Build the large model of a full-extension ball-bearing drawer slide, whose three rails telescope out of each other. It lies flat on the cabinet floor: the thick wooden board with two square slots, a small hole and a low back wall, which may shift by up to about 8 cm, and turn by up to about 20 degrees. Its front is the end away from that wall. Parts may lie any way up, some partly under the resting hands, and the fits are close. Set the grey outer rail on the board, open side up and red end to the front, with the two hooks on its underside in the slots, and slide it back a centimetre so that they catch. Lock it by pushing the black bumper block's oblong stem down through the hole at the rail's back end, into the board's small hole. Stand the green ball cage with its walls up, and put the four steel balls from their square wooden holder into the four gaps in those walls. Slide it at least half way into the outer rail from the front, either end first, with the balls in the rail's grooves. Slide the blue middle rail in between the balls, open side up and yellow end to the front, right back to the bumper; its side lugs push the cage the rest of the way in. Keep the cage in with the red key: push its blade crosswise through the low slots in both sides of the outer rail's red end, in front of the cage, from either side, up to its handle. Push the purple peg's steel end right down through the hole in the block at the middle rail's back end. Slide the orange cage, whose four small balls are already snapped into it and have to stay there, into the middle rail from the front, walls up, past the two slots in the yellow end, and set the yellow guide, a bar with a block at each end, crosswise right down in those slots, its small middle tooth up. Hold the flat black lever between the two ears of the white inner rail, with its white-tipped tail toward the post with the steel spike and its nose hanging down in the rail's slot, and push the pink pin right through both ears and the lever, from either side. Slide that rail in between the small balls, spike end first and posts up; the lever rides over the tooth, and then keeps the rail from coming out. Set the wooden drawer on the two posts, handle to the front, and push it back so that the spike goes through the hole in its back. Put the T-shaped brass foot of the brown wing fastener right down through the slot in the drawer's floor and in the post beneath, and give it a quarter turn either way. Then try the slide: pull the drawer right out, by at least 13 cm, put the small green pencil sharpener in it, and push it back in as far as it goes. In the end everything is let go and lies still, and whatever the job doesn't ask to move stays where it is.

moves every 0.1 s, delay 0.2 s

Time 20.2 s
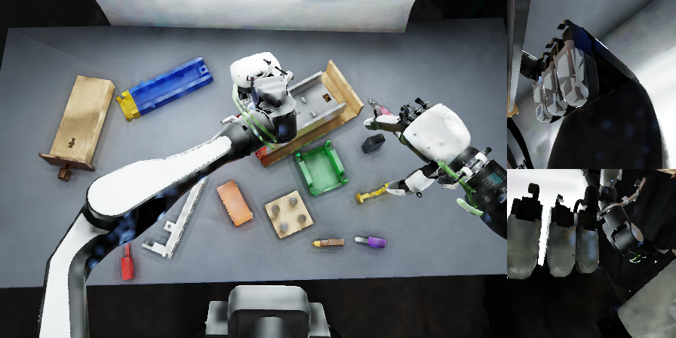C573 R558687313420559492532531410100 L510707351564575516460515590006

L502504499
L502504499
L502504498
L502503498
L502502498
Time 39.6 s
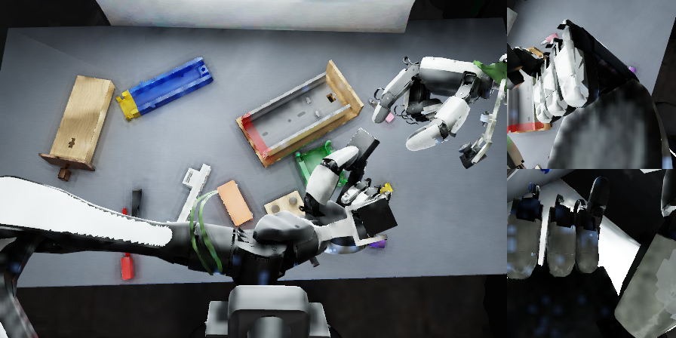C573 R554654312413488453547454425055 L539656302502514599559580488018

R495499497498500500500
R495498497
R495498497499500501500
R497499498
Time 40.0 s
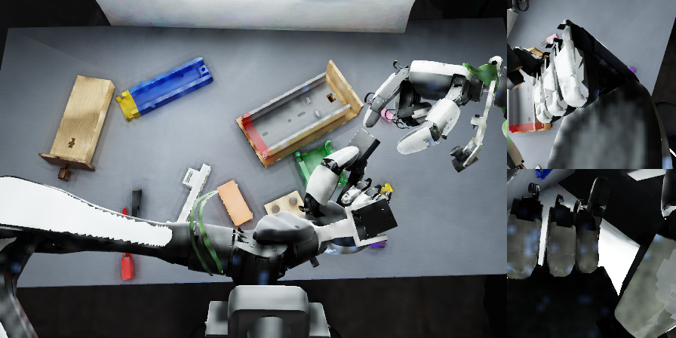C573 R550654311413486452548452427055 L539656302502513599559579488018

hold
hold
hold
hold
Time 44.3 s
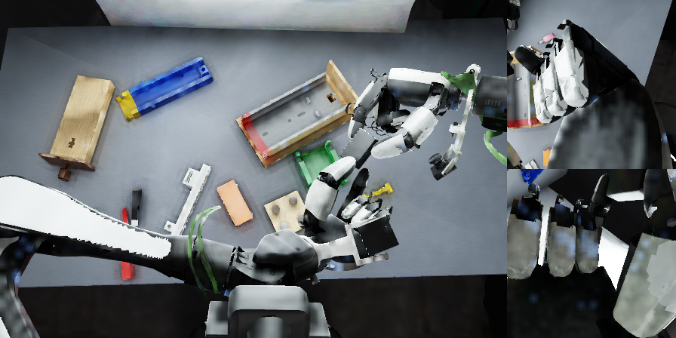C573 R542653308415486450551456426033 L538654295501513599560579489030

R493517516508498495490 L505514475
R493522520513497492490 L503518475
R493516516509499495490 L502515481
R493516517508498495490 L503507488
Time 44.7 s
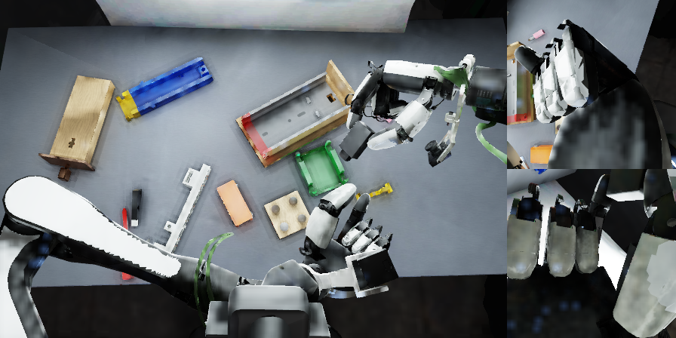C573 R543661315415502447548463421033 L538660286501511599560579490031

R494522522512497492490 L502498497
R494516517509498494490 L500499500
R492516517508498494490
R494520522512497492490
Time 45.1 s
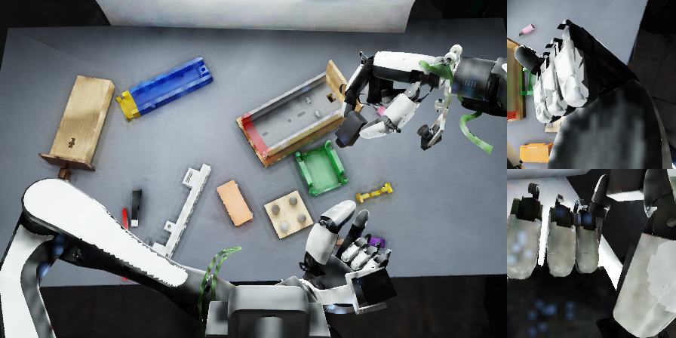C573 R542668322417519447546470417033 L539663282502513599559580488031

R493524528515497490490
R492523529514497490490
R491521529514497490490
R491521529514497489490
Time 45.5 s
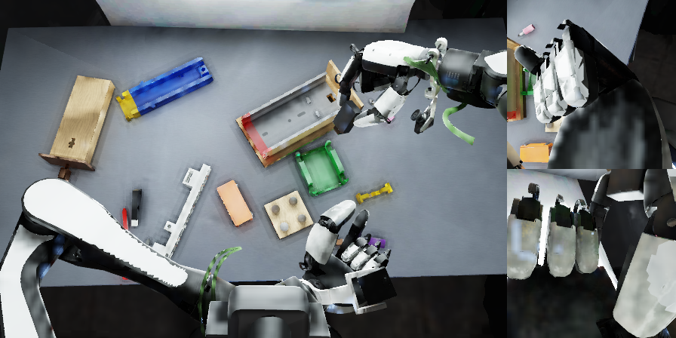C573 R542676332423538449546480414033 L539663282502513599559580488031

R492519528513497489490
R492518528513496489490
R492511517508498494490
R491509514507498494490
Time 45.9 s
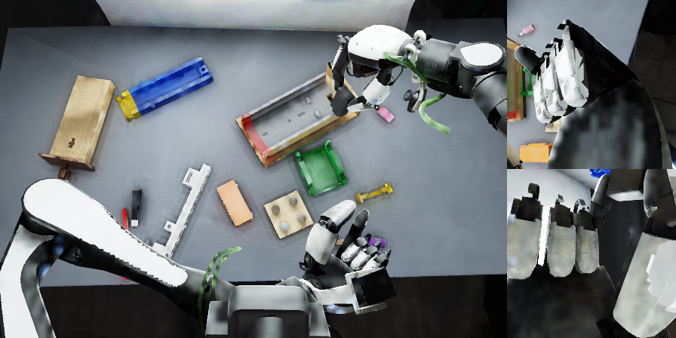C573 R542684343433560456547490413033 L539663282502513599559580489031

R494510516508497493490
R494510517508498493490
R494506511504499496490
R494507506502499498490
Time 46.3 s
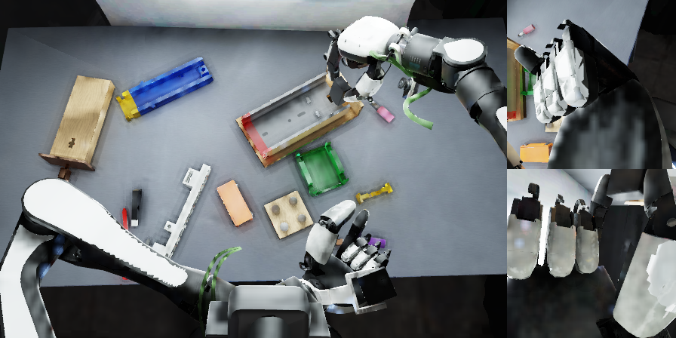C573 R541688350441571462549495413033 L539663282502513599559580489031

R496509505502499498490
R496510503502499499490
R496509502501499499490
R496508502501500499490
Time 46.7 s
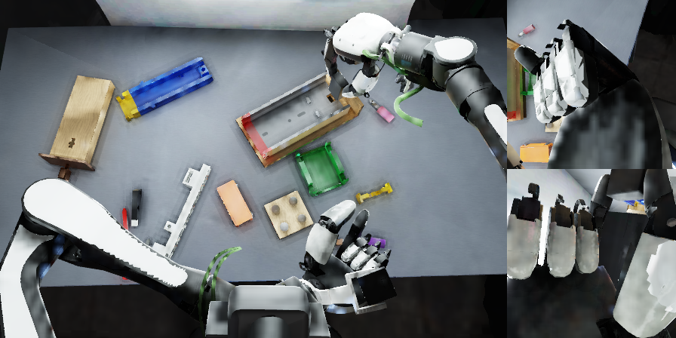C573 R541690353444576465550497413033 L539663282502513599559580489031

R496508503
R496508502501499499490
R496506502
R496503501
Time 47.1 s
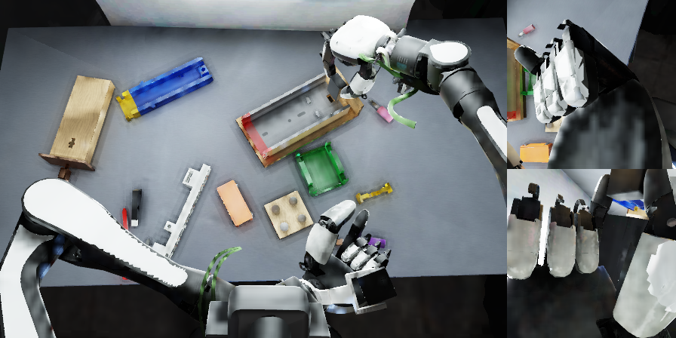C573 R541693354446577467550498413033 L539663282502513599559580489031

R497501500
R497501499
R497501500
R498501500
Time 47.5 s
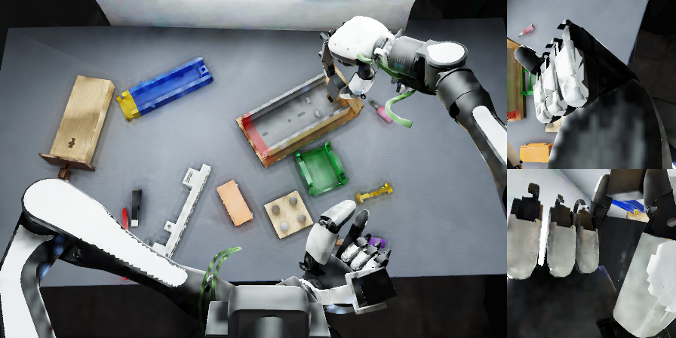C573 R541694355447578467550498414033 L539663282502513599559580489031

hold
hold
hold
hold
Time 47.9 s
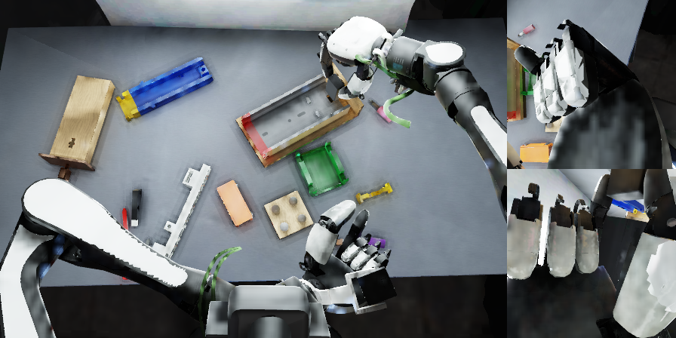C573 R540695355447578467551498414033 L539663282502513599559580489031

R501500499501501502490
R501500498501501504490
R499504497499501503490
R501506500
R501505501
R501503501
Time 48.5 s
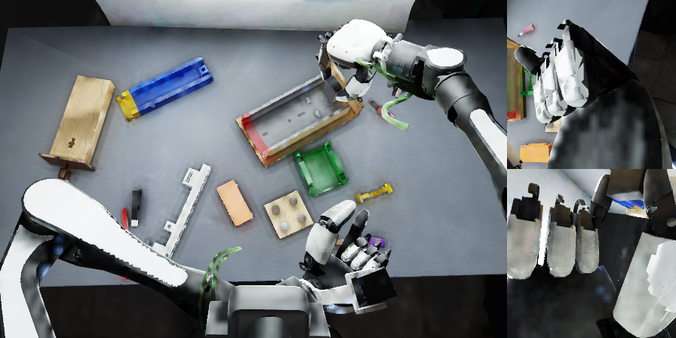C573 R539696354444576467550499413033 L539663282502513599559580489031

R500502499
hold
R500501500
R498502501
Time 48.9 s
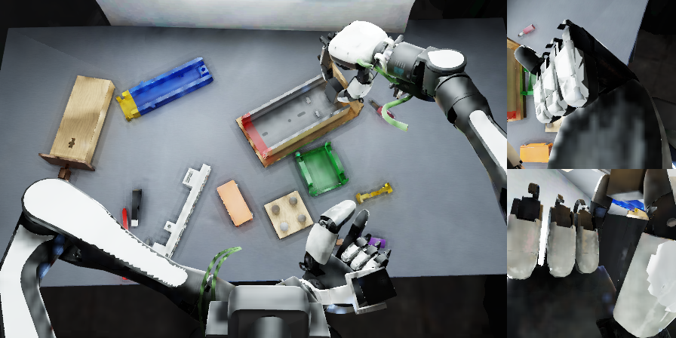C573 R540697354444576467550499413033 L539663282502513599559580489031

R499503502
R499503501
R499504500
R499504500
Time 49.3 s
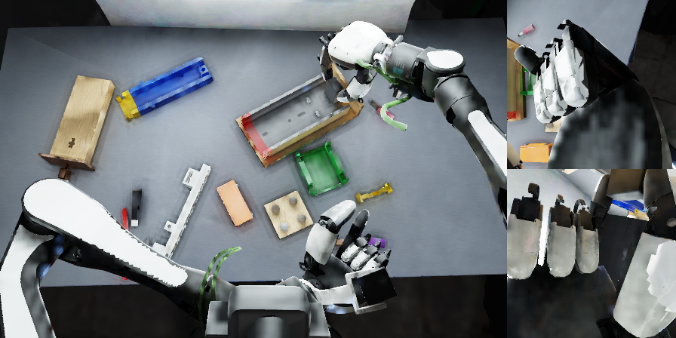C573 R540697354444576467550499413033 L539663282502513599559580489031

R499505499
R499505499
R499504499
R499503500
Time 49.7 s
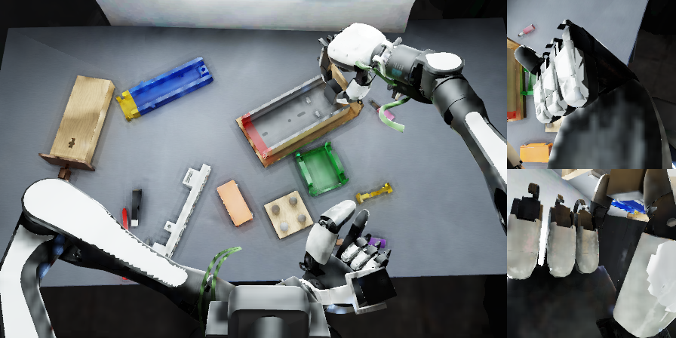C573 R540699354444576468550500413033 L539663282502513599559580489031

R499503499
R499503499
R499503499
R499502499
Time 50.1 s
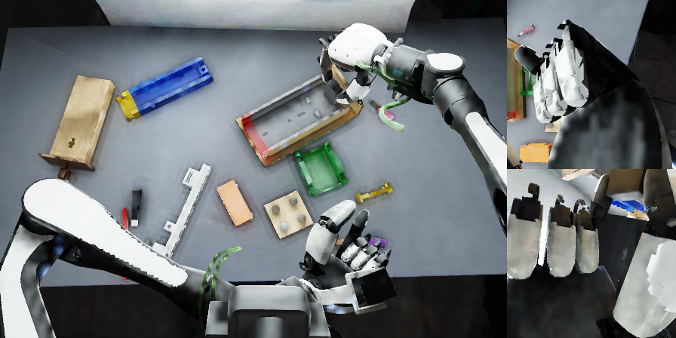C573 R540699354443575467550500413033 L539663282502513599559580489031

R499502499
R500502500
hold
hold
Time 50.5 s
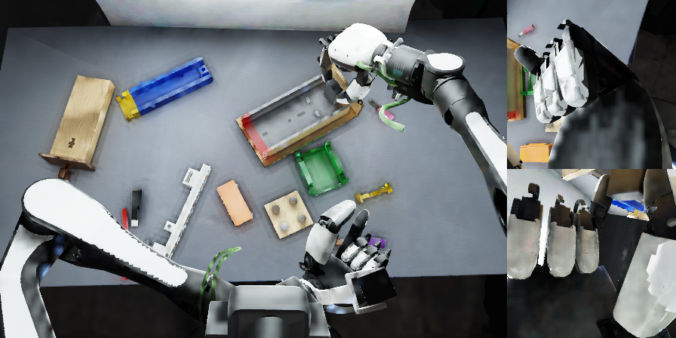C573 R540699354443575468550500413033 L539663282502513599559580489031

hold
hold
R499501500500500500517 L501503487
R499501500500500500517 L501506474
R499488500500500500513 L503509462
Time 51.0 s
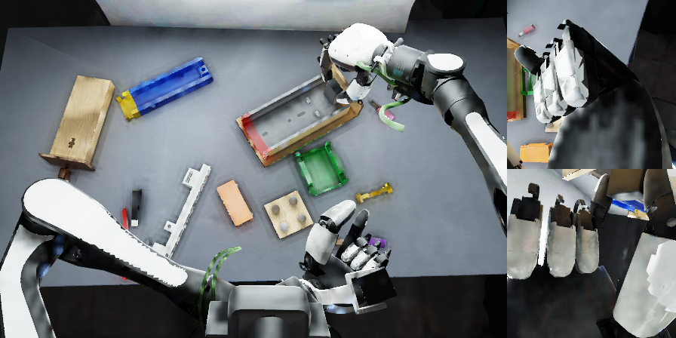C573 R540699354443575468549500413033 L539663282501512599559580490031

R499472499500499500508 L504509457
R502471502501499501507 L504505470
R503479492502497501500 L504504474
R499487477502493500500 L503504475
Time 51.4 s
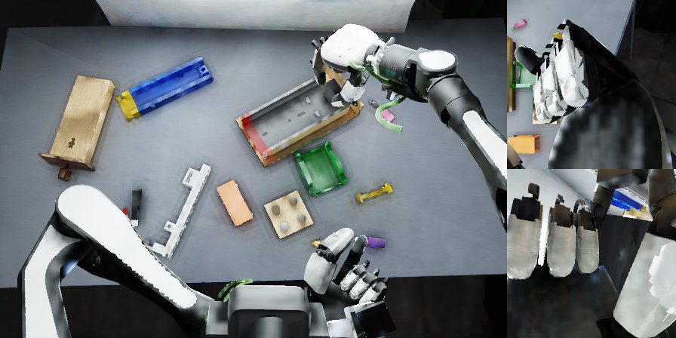C573 R536696353444575465552499414038 L538666270501512599559580489031

R496488477500493501500 L502504479
R494492476500493501500 L503503486
R492496473501492500500 L502500495
R490498467500491501500
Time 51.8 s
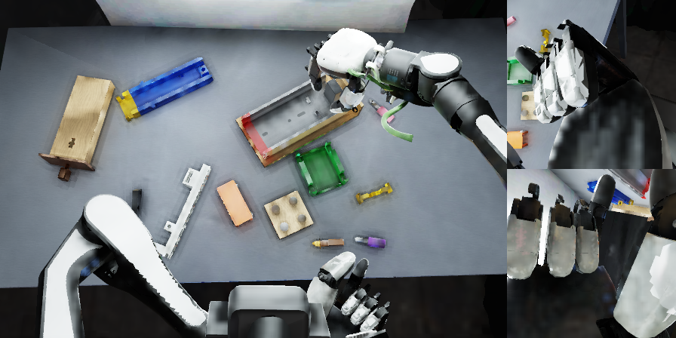C573 R534693346448576462559499419039 L539668262502512599559580489031

R495497479499494502500
R495497479499495502496
R493498475500493501500
R489499467500491501500
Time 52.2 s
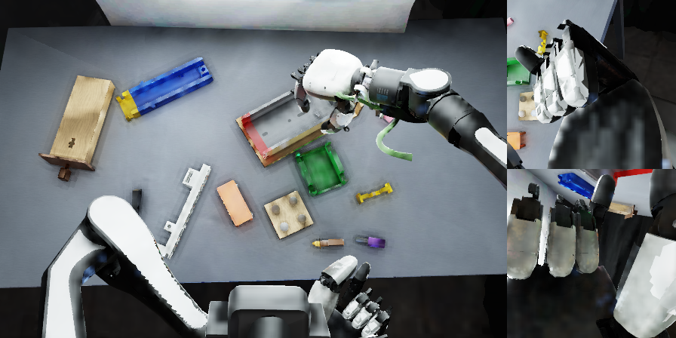C573 R528694335453577456568500427039 L539668261502512599559580489031

R493498479500494501500
R492497479499494502500
R492498475500492501500
R489500468499491501500
